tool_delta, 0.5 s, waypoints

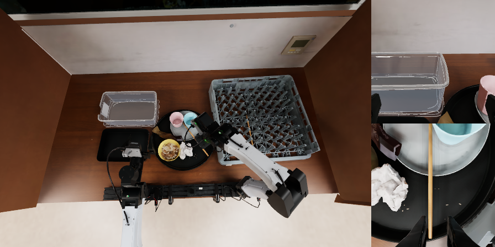R 75 753 215, -19 95 24, 81 1 59, 20. L -215 709 200, 4 5 100, 100 -1 -4, 96. Camera 895, -1 93 36, 100 1 0

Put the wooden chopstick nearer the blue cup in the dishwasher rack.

R476492600499500500501
